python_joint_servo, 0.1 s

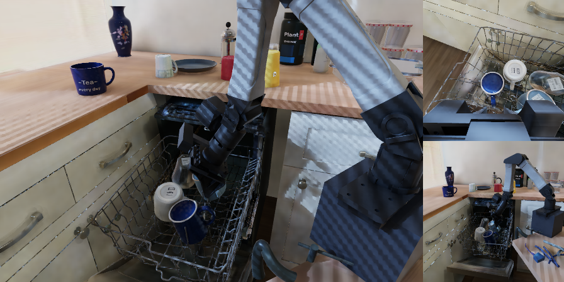R joints 16 136 50 21 -20 -39, 337 128 -170, 30 44 -85, 85 -52 3, 39. Camera -104 424 261, 72 -50 -47, -57 -82 0
arm.servo_j([0.273, 2.367, 0.866, 0.374, -0.349, -0.674])
arm.gripper.move(0.039)

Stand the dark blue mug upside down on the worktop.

arm.servo_j([0.238, 2.490, 0.883, 0.409, -0.389, -0.749])
arm.gripper.move(0.042)
